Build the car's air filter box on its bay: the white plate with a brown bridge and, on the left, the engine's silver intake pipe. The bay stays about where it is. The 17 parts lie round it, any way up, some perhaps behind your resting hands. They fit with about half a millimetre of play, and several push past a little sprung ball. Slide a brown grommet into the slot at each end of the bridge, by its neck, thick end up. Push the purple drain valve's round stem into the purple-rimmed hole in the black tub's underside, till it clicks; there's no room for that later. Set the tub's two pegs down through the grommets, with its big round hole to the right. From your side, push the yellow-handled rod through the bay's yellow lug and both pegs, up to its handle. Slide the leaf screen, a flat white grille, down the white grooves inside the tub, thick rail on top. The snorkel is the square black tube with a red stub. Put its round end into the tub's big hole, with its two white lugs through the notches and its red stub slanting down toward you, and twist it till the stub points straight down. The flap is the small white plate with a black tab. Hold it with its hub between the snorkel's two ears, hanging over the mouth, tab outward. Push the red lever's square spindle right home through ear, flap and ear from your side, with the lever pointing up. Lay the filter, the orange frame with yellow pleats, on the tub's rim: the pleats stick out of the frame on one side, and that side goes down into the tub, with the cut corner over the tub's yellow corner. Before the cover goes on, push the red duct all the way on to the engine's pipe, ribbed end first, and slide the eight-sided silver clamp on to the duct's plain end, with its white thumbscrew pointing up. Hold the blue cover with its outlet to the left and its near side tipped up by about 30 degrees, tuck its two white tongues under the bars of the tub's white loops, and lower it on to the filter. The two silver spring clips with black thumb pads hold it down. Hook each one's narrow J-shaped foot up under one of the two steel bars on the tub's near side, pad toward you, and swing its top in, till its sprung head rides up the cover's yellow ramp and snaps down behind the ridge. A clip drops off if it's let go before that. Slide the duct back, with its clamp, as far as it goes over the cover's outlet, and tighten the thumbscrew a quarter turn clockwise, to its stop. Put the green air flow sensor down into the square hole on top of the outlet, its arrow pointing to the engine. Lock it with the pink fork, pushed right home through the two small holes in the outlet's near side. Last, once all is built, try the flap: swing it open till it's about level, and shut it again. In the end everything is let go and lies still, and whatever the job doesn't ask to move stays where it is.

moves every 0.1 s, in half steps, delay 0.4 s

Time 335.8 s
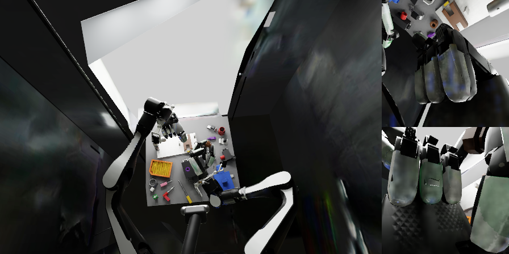C564 R514742346524549584583534456018 L487731348582547468473582551037

R457490500516494508490
R462490499513496508490
R466492498511496504490
R479494498507498502490
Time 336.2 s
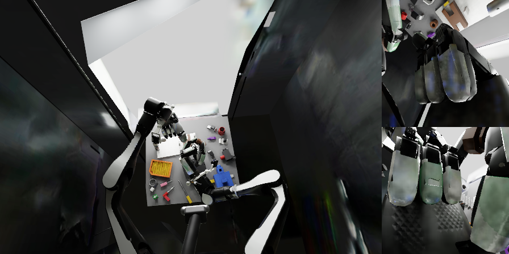C564 R504738347519537591584543466018 L487731348582547468473582550037

R485496494
R487496492504500502490
R486494491
R484494489504498502490
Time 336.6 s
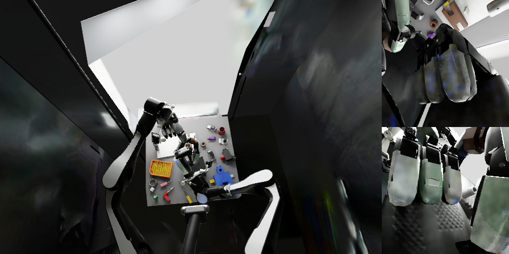C564 R499736347516531594583547471018 L487731348582547468473582550037

R484494489
R490496493
R495500496
R502502499
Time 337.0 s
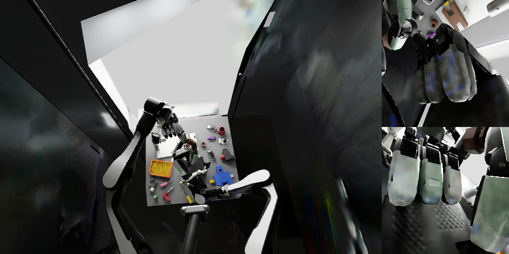C564 R496736346515529595583549472018 L487731348582547468473582550037

hold
hold
hold
hold
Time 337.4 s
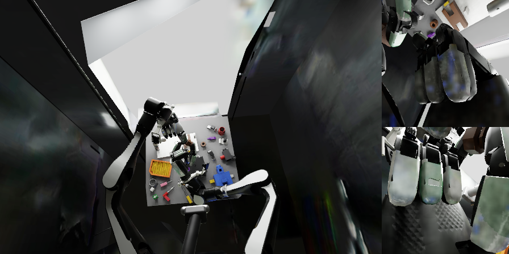C564 R495735345514528595583549473018 L487731348582547468473582550037

L506500495501512502500
L514502489501524502500
L522504489500520500500
L532504489500514500500
L523506490501510502500
L517506492
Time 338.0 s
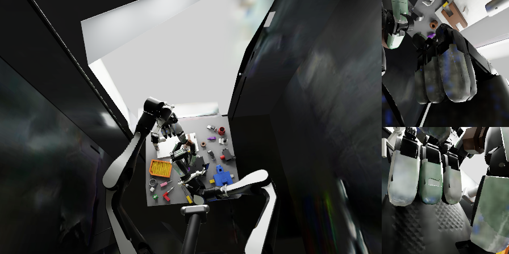C564 R495735345514528595583549473018 L486731348580548463475581552037

L516506495
L516508495
L516508495
L510504497502500499500
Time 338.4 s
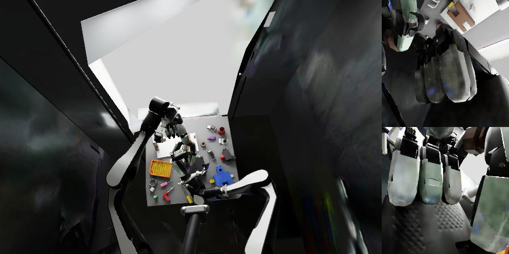C564 R495735345514528595583549473018 L491732346577548458479582554037

L504498499
L502498499502502499461
L502500499500502500461
L502500499499502498477
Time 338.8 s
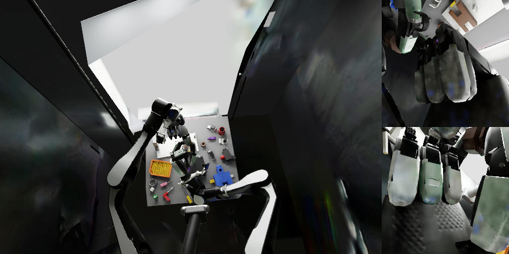C564 R495735345514528595583549473018 L492733346577548459478581554037

L502498499499500498478
L502498499502500499478
hold
hold
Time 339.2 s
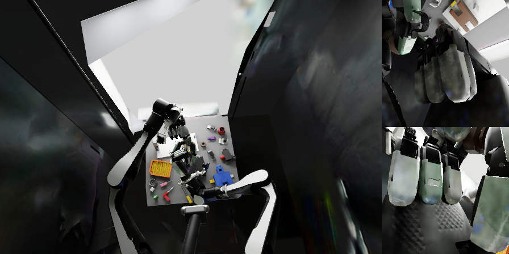C564 R495734345514527595583550473018 L493733346578548459478581554026

L503498498
L503498498
L503498498
L503498498
L503498498
hold
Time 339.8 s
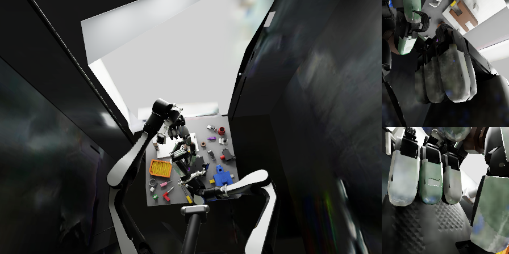C564 R495734345514527595583550473018 L493733346578548459478581554026

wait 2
R500502500499500498532
R500502500500500500532
R500502500500500500525
R499496498502500499516
R498492497504500499510
R498490497504500499508
R498490497503500500506
